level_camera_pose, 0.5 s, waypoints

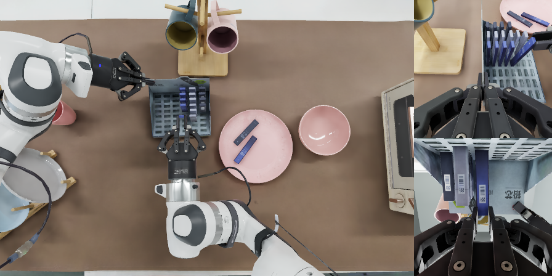R -69 740 137, -3 12 99, -100 1 -3, 17. L -158 725 242, 77 64 1, 2 0 -100, 3. Camera 854, 0 99 12, 100 0 0
R483685284497512599400501497017 L461681310577564501502500400003

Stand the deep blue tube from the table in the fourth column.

R484685285497512599400502497000 L459682311577564500501499400000
